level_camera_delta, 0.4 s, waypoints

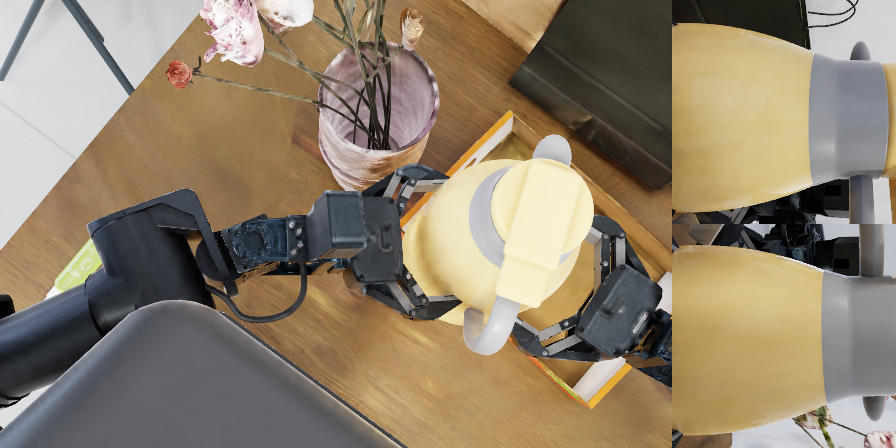R 179 631 87, -80 16 58, 59 0 81, 107. L 128 629 103, 98 16 7, 7 0 -100, 106. Camera 902, 0 98 19, 100 0 0

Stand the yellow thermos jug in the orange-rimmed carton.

R586537521502502501485 L600533514500506496486
